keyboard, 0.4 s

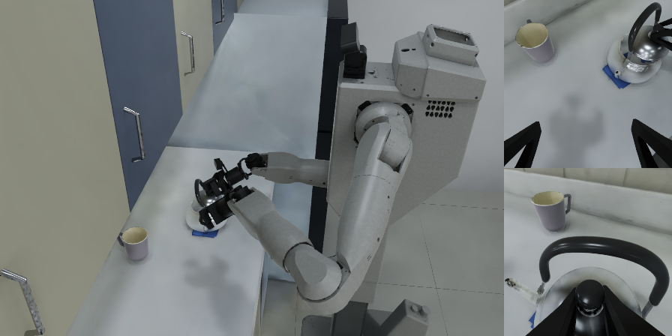R -168 1179 1567, -87 41 -28, -31 -1 95, 24. L -133 1077 1300, -50 71 50, 71 0 71, 88. Base. Camera 1325, 0 56 83, 100 0 0

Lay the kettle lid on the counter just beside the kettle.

R> d37 f3 w4 l1 x24 L> z2
